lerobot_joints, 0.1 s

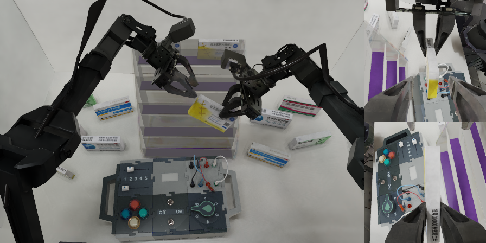R joints 10 14 1 41 82 -75, 376 -85 279, -19 64 -74, 94 -9 -32, 12. L joints -18 28 -25 -53 93 70, 408 -3 333, -31 -74 -60, -93 11 34, 43. Camera 14 7 862, 49 2 -87, 3 -100 0
{"right_j1.pos": 9.7, "right_j2.pos": 14.5, "right_j3.pos": 0.9, "right_j4.pos": 41.0, "right_j5.pos": 81.9, "right_j6.pos": -75.4, "right_grip.pos": 18, "left_j1.pos": -17.6, "left_j2.pos": 27.6, "left_j3.pos": -24.9, "left_j4.pos": -53.0, "left_j5.pos": 92.5, "left_j6.pos": 69.7, "left_grip.pos": 63}

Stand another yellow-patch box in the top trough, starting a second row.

{"right_j1.pos": 9.7, "right_j2.pos": 14.4, "right_j3.pos": 0.9, "right_j4.pos": 41.0, "right_j5.pos": 81.9, "right_j6.pos": -75.4, "right_grip.pos": 10, "left_j1.pos": -18.1, "left_j2.pos": 26.9, "left_j3.pos": -23.3, "left_j4.pos": -53.1, "left_j5.pos": 91.2, "left_j6.pos": 69.8, "left_grip.pos": 57}
